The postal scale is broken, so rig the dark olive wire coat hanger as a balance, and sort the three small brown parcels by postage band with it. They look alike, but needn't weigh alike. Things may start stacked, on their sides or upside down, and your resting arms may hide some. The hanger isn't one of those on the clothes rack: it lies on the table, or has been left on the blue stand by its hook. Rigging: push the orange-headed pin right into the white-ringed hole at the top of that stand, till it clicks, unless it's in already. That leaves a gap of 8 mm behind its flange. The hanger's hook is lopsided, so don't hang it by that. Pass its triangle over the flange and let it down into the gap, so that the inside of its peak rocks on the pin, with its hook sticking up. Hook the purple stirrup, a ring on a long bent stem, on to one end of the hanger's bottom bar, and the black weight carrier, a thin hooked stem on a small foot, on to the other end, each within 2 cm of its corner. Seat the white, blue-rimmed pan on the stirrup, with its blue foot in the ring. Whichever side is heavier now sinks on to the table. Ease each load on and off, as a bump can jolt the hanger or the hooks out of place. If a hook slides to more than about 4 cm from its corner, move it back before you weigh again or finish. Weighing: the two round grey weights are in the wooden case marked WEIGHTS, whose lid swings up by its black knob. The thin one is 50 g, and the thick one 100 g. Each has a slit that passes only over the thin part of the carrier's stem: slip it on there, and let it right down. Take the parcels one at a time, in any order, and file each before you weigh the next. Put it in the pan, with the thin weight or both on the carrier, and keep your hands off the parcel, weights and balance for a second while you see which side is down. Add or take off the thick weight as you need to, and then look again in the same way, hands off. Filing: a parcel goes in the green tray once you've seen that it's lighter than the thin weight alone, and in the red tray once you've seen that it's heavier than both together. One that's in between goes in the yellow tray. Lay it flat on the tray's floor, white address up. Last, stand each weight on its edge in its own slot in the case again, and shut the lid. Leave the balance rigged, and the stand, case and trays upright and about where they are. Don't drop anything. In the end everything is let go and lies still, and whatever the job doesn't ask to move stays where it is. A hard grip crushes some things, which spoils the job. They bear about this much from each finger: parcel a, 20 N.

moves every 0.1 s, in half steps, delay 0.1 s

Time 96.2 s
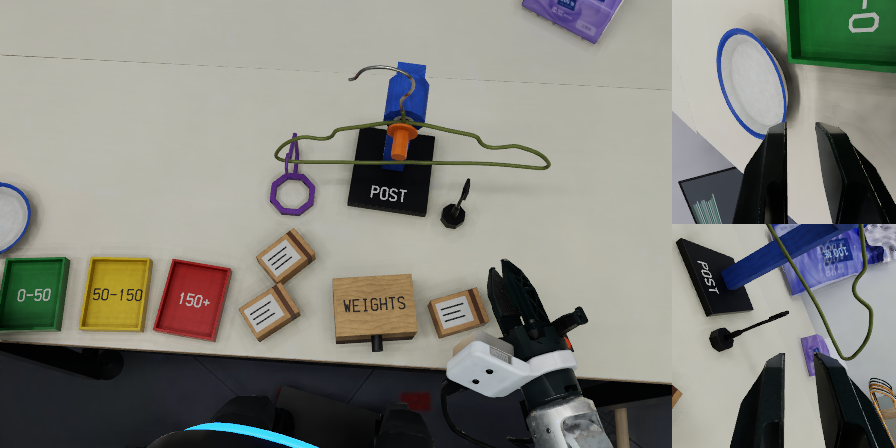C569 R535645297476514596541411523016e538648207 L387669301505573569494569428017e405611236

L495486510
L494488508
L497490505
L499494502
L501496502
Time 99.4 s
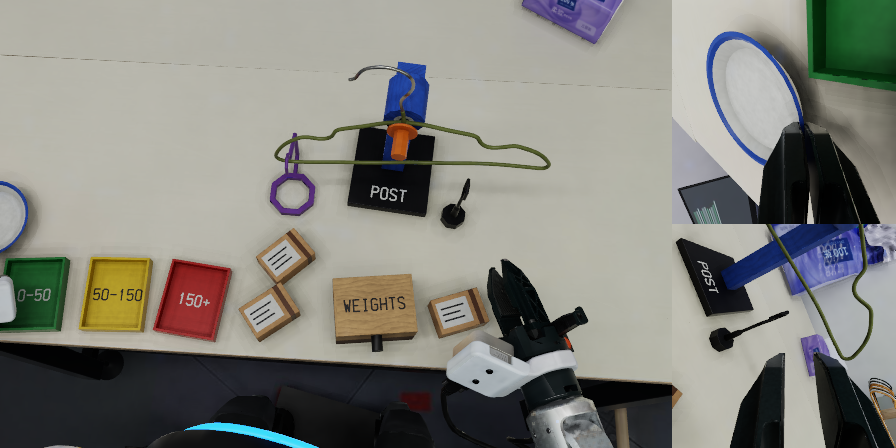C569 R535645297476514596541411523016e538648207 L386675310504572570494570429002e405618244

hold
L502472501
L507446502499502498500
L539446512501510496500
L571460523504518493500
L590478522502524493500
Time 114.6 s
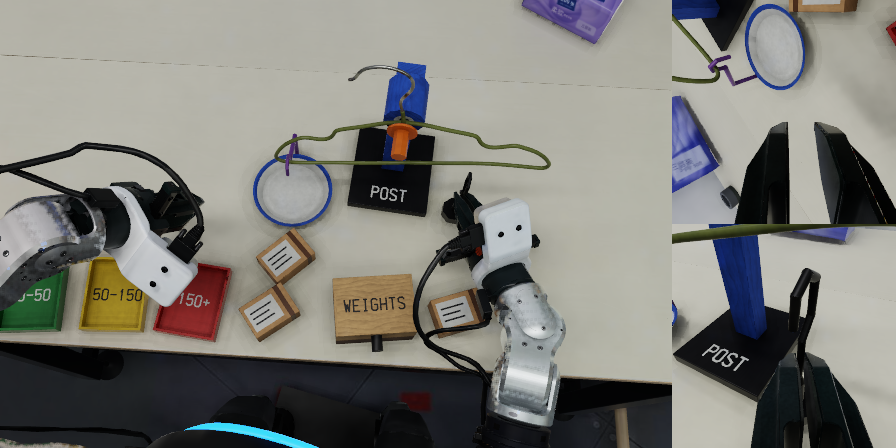C569 R531660323471526592595499530004e532651236 L458650314548577542440564452015e407608257

R568498468
R569506466
R571508465497504503497
R573512465
R557510473
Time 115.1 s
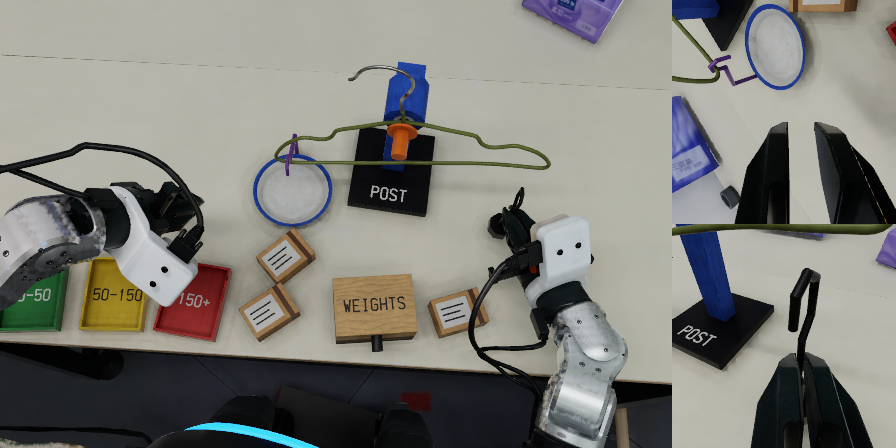C569 R544658317473528592596498529004e539650232 L458650314548577542440564452015e407608257

R546514479
R540518480
R538520481
R534518482498504501497
R529514485
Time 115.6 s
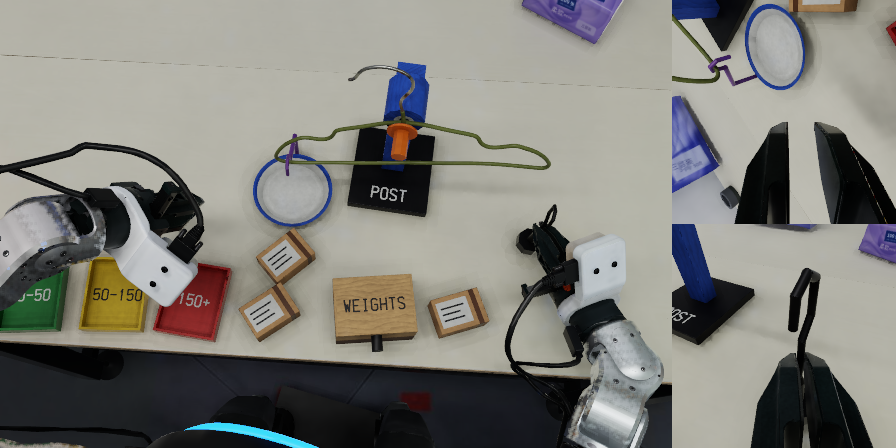C569 R552661313473529592596499529004e542649230 L458650314548577542440564452015e407608257

R525512487
R520514488
R514518492
R510520493
R509520493
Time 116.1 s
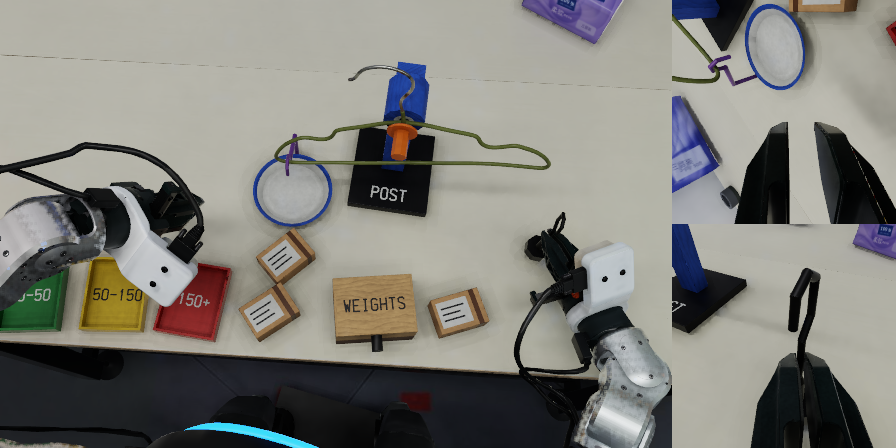C569 R555663312474529592596498528004e543649230 L458650314548577542440564452015e407608257

R507514494
R509510493
R507508494499502502514
R507506494499502502514
R507506494497502503511
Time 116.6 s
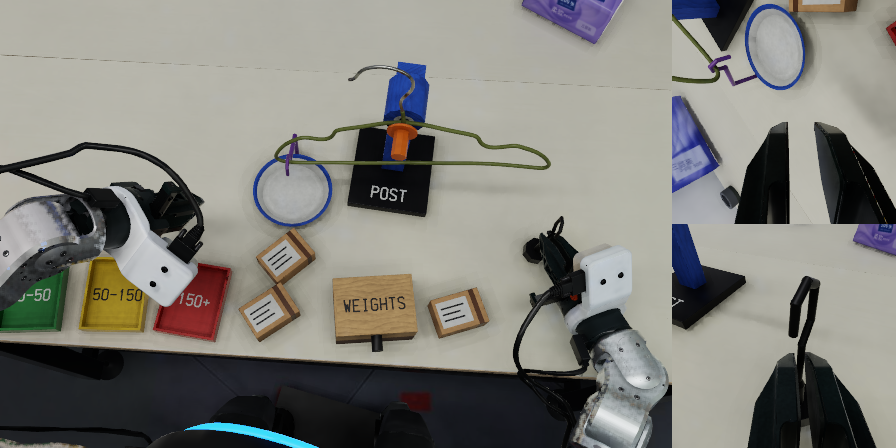C569 R555664312474528592596498528010e543649230 L458650314548577542440564452015e407608257

R509508493
R509506493
R505504496
R504502499
hold
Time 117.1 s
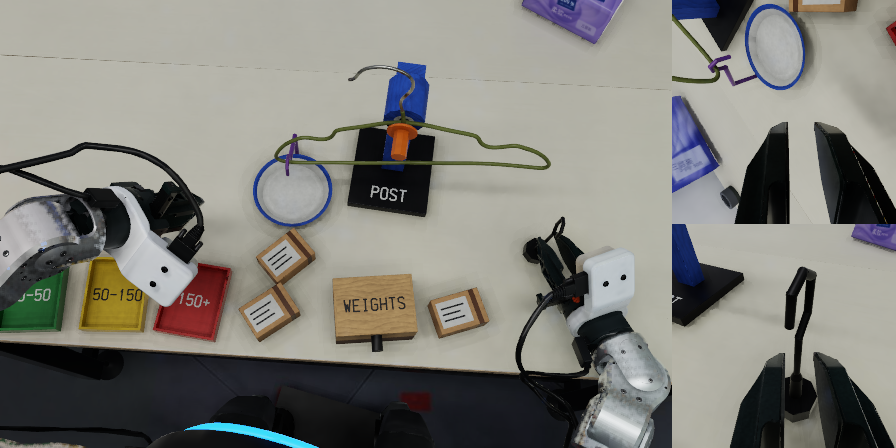C569 R556665311474529592596500527016e543649229 L458650314548577542440564452015e407608257

hold
hold
hold
R503492482
R508488469502502499500
R510484462
